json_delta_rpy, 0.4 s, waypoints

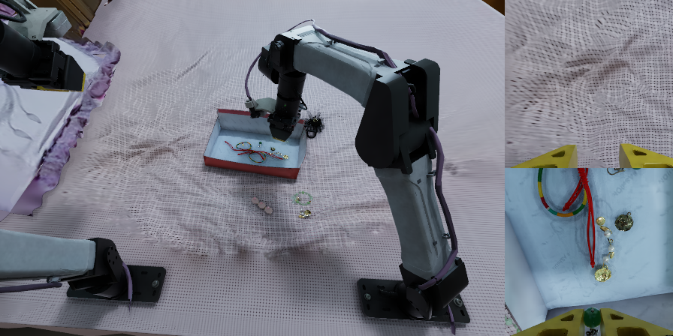R 371 -49 93, -6 6 -100, 94 -34 -8, 8. L 278 360 310, 48 2 -87, 1 -100 -2, 22. Camera -69 -5 548, 59 6 -81, 6 -100 -3

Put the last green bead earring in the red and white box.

{"right": {"position": {"x": -0.1, "y": 6.8, "z": -34.2}, "rotation": {"roll": -0.7, "pitch": 2.5, "yaw": -0.1}, "grip": 0.00}, "left": {"position": {"x": -0.2, "y": -0.1, "z": -0.2}, "rotation": {"roll": 0.0, "pitch": 0.1, "yaw": 0.0}}}
